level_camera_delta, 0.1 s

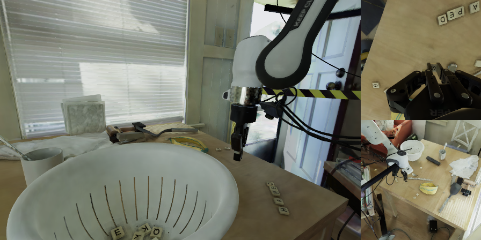R 188 235 516, -1 100 0, -52 0 -85, 17. Camera 291, 0 23 97, 100 -2 0

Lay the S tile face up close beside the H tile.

R520489449499518498483
